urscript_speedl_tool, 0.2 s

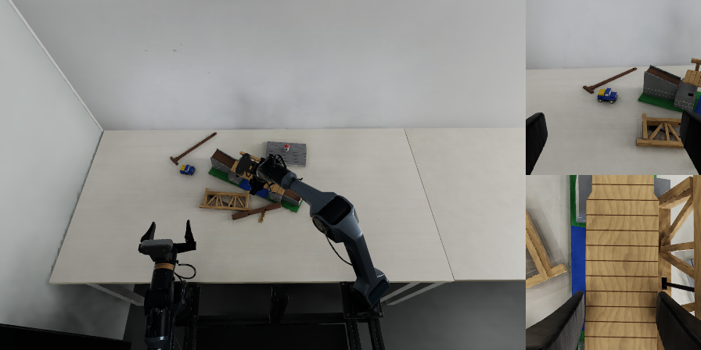R -25 969 597, -20 88 43, 46 -30 84, 54. L -292 863 351, -7 14 99, 100 6 6, 100. Camera 1070, -1 85 53, 100 1 0

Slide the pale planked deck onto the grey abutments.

speedl(in_tool([-0.011, 0.002, 0.040, 0.00, 0.00, -0.02]), a=5) # right
rq_move(218) # right
speedl(in_tool([0.000, 0.000, 0.000, 0.00, 0.00, 0.00]), a=5) # left
rq_move(0) # left
